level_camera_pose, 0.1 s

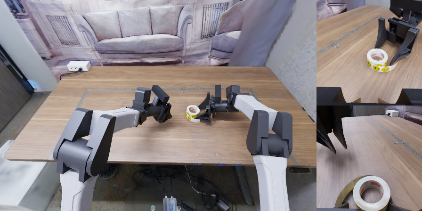R 203 627 534, -92 32 24, 27 3 96, 74. L 40 584 490, 77 43 47, 53 -2 -85, 31. Camera 638, -1 72 69, 100 1 0
R551657384408532524527503596074 L510646373577543547553498415031

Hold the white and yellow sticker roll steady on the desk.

R550656385408532524526503597074 L510646373577543547553499415031
